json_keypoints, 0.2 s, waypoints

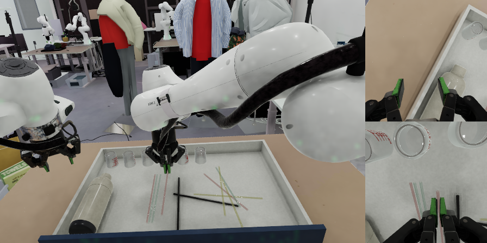R 557 42 56, 0 0 -100, -3 -100 0, 3. L 469 341 158, 37 20 -91, 49 -87 0, 55. Camera -97 -48 556, 89 4 -45, 1 -100 -7
{"right": {"points": [557.7, 41.6, 175.9, 557.5, 53.7, 55.9, 556.8, 30.5, 55.8]}, "left": {"points": [424.3, 317.1, 266.7, 486.8, 308.7, 158.0, 450.6, 373.8, 157.7]}}

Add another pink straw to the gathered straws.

{"right": {"points": [561.3, 56.6, 172.6, 561.0, 67.3, 52.6, 560.6, 46.8, 52.5]}}
